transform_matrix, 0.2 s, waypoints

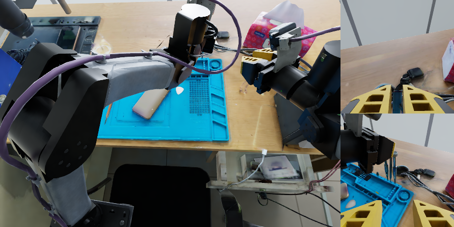R 407 -109 183, 78 56 -28, 58 -81 -1, 26. L 540 12 158, 93 -20 -30, -21 -98 -2, 7. Camera 79 17 552, 40 12 -91, 13 -99 -7
right matrix: 0.233 0.584 0.778 0.407 0.153 -0.812 0.564 -0.109 0.960 -0.012 -0.278 0.183; gripper: 0.026
left matrix: 0.285 -0.212 0.935 0.540 -0.081 -0.977 -0.196 0.012 0.955 -0.020 -0.295 0.158; gripper: 0.007

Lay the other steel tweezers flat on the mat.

right matrix: 0.232 0.585 0.777 0.407 0.154 -0.811 0.564 -0.109 0.960 -0.012 -0.278 0.184; gripper: 0.025
left matrix: 0.354 -0.197 0.914 0.519 -0.068 -0.980 -0.185 0.020 0.933 0.003 -0.361 0.199; gripper: 0.000
